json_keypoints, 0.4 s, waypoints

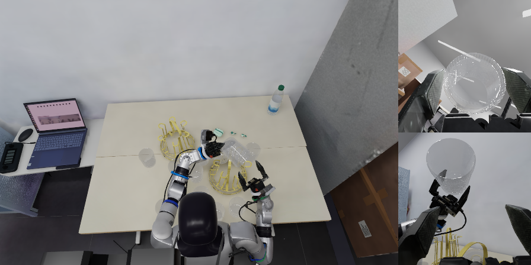R 239 -203 286, 65 39 65, 52 -85 -1, 81. L 310 -122 373, -9 -71 70, -45 66 60, 70. Camera -129 -6 1128, 55 -1 -83, -6 -100 -3
{"right": {"points": [160.6, -250.2, 207.8, 212.1, -159.7, 286.0, 265.3, -246.0, 285.3]}, "left": {"points": [321.3, -37.3, 288.9, 289.6, -92.4, 400.2, 330.2, -151.6, 346.2]}}

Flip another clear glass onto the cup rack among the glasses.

{"right": {"points": [173.5, -288.9, 198.3, 245.4, -195.7, 254.3, 292.6, -285.8, 251.0]}, "left": {"points": [318.5, -17.1, 310.0, 277.3, -100.5, 394.7, 323.5, -137.0, 347.8]}}
